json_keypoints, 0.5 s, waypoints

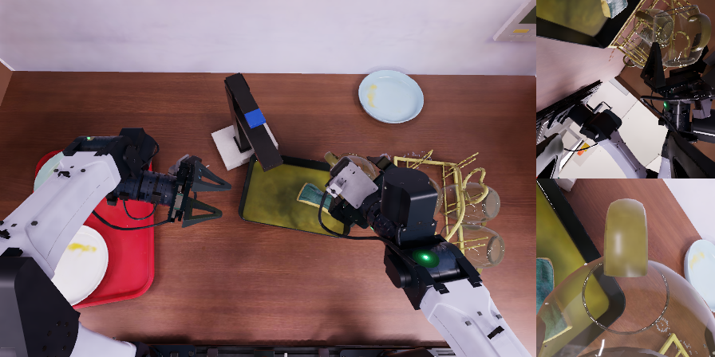R 360 -171 165, 76 16 -63, 58 -62 54, 93. L 307 96 176, -8 -93 -36, 53 -34 78, 65. Camera 149 -1 707, 36 1 -93, 2 -100 0
{"right": {"points": [269.4, -189.6, 240.7, 327.9, -136.0, 134.4, 392.9, -205.7, 195.0]}, "left": {"points": [316.4, 207.7, 218.9, 329.6, 81.4, 209.3, 284.3, 110.6, 143.0]}}

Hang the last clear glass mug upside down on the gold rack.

{"right": {"points": [366.0, -285.1, 319.9, 409.4, -247.7, 208.5, 440.1, -310.9, 222.3]}, "left": {"points": [315.0, 207.7, 220.1, 328.5, 81.2, 210.9, 282.8, 110.7, 143.8]}}
